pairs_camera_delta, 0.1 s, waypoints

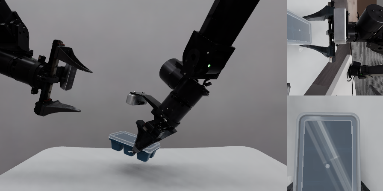R 1 119 435, -59 76 27, 44 3 90, 68. L -139 -11 405, 94 34 -3, 33 -93 -19, 88. Camera 204, -1 -100 -4

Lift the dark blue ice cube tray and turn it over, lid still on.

R: position x=+4 y=-23 z=-8 rotation rx=+3.0 ry=-5.2 rz=+5.6 grip=-17 | L: position x=+0 y=-1 z=+1 rotation rx=-19.7 ry=-7.2 rz=+0.8
